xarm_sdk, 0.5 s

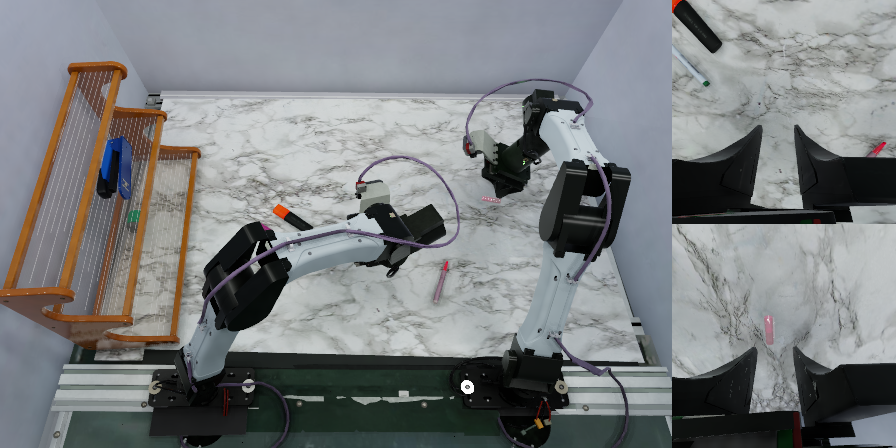R 439 -339 54, 7 34 -94, 98 -19 0, 46. L 267 -22 76, 61 20 -77, 26 -96 -5, 38. Camera -165 39 951, 49 0 -87, 0 -100 0
right.set_servo_cartesian([438.9, -339.0, 53.9, 179.8, -20.3, 79.1])
right.set_gripper_position(455)
left.set_servo_cartesian([266.6, -21.6, 76.0, -176.3, -39.5, 12.7])
left.set_gripper_position(380)

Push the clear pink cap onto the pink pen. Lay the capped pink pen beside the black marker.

right.set_servo_cartesian([438.9, -339.0, 53.9, 179.8, -20.4, 79.0])
right.set_gripper_position(462)
left.set_servo_cartesian([244.8, -111.6, 69.3, -182.3, -34.2, -2.4])
left.set_gripper_position(389)
